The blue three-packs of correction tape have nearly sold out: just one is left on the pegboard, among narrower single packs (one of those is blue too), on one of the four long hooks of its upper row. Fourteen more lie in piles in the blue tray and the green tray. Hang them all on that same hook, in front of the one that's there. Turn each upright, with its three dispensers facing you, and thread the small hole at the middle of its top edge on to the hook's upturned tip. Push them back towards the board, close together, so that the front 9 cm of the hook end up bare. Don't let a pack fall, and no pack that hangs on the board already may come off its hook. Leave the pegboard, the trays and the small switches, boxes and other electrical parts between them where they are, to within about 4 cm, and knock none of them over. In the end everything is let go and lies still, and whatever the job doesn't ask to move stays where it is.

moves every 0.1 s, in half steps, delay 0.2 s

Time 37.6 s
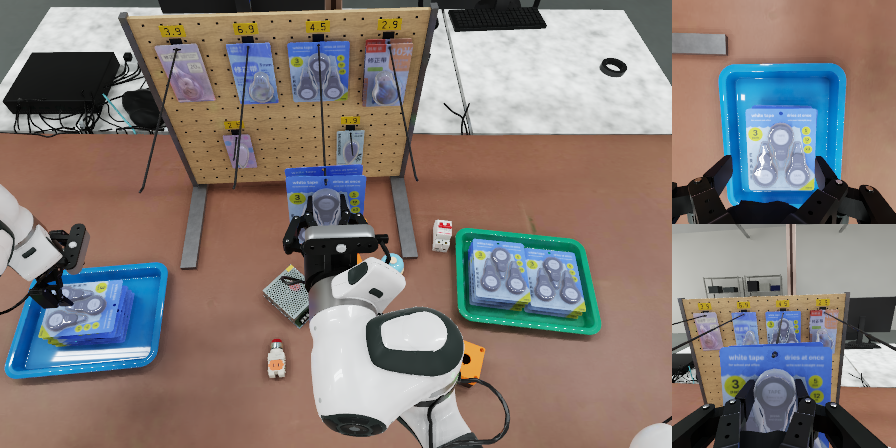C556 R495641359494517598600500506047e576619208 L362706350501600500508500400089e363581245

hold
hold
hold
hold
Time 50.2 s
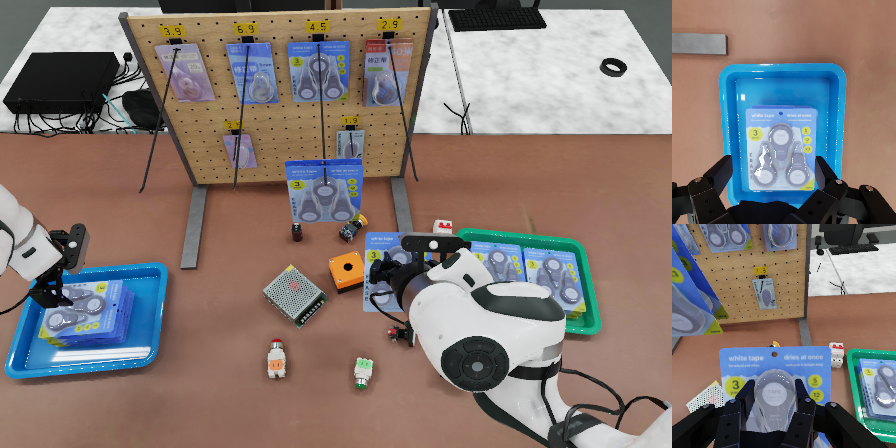C556 R526674350495564576600505503047e611587228 L362706350501600500508500400089e363581245

R399360455565504494490
R405366462564504496490
R411374471560504497490
R436394499550504498490
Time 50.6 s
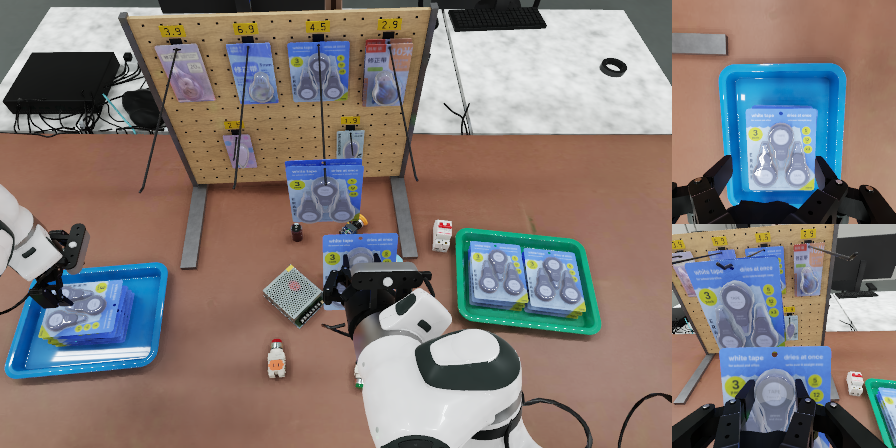C556 R507659341493543590600503506047e603594216 L362706350501600500508500400089e363581245

R455412525541506497490
R481432553530506497490
R494446568524506497490
R500456562517506498490
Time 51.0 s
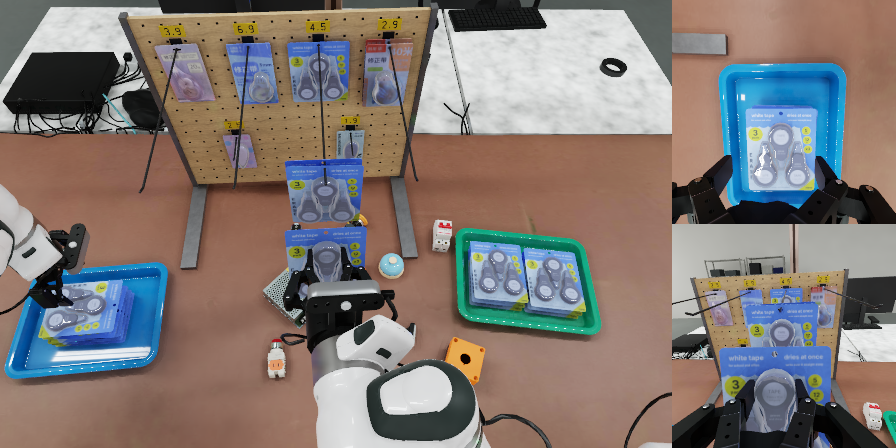C556 R495649338492527596600502508047e596601210 L362706350501600500508500400089e363581245

R501464548516504499490
R502468526513502499490
R501472507513502499490
R501474499513502499490e486532470
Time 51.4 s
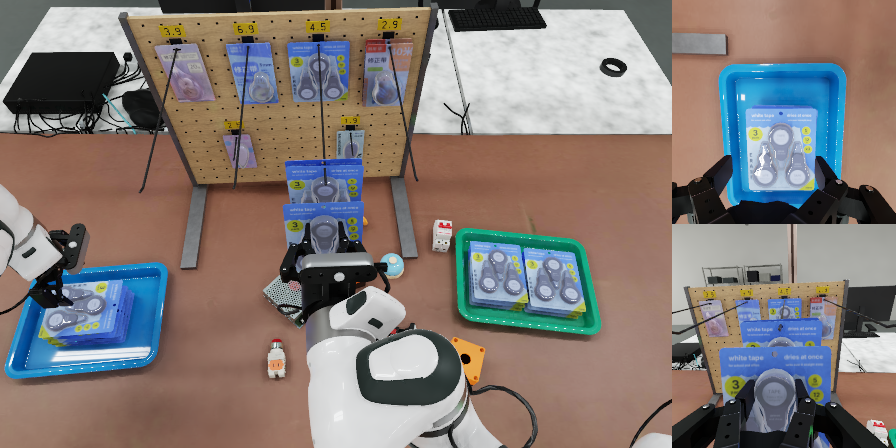C556 R494645349494523597600501506047e589603213 L362706350501600500508500400089e363581245

R502476496513502499490
R503476497513502499490
R506474497513504499490
R506474497513504499490
